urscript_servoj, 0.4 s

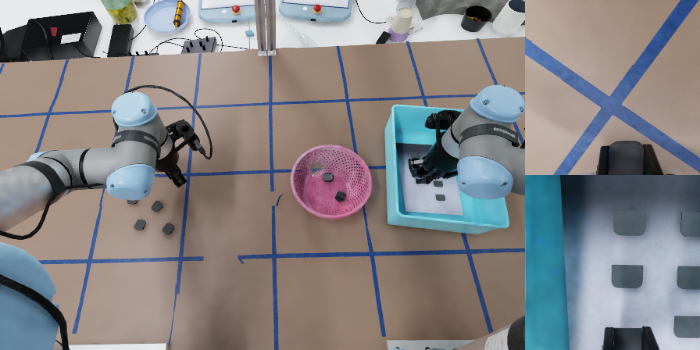R joints 71 -74 121 -137 -90 -14, 497 -404 37, -1 0 -100, -10 -99 0, 23. L joints -89 -111 -115 -44 92 54, 524 255 33, -1 0 -100, -80 -60 0, 25. Camera 167 -10 806, 42 4 -91, -2 -100 -5
servoj([1.2336, -1.2898, 2.1169, -2.3864, -1.5707, -0.2412]) # right
rq_move(189) # right
servoj([-1.5512, -1.9422, -2.0152, -0.7664, 1.6047, 0.9419]) # left
rq_move(182) # left

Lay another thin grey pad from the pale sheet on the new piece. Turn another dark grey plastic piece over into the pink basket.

servoj([1.2655, -1.3608, 2.1011, -2.3049, -1.5714, -0.3031]) # right
rq_move(219) # right
servoj([-1.5687, -1.8661, -2.0253, -0.7930, 1.5713, 0.9129]) # left
rq_move(255) # left
